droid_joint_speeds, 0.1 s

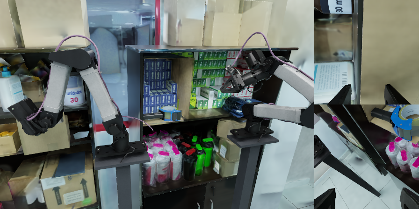R joints 10 13 39 -69 -43 -7, 76 -178 231, 40 77 -49, 71 -60 -36, 60. L joints 82 109 38 46 68 112, 207 651 123, 97 20 -16, -15 -7 -99, 30. Camera -695 352 460, 91 -25 -33, -26 -97 1

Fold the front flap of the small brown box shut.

[0.00, 0.00, 0.00, 0.00, 0.00, 0.00, 0.33, -0.32, 0.10, 0.14, -0.23, -0.46, -0.07, 0.66]
